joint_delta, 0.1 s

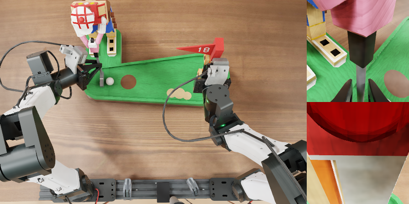R joints 26 85 24 46 27 7, 378 -149 151, 97 -2 -23, -3 -100 -1, 19. L joints 15 102 49 4 58 31, 401 213 107, 56 -73 -39, -71 -67 22, 17. Camera 32 22 907, 28 1 -96, -1 -100 -1

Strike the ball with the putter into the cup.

R500500500500500500483 L500500500500500500494
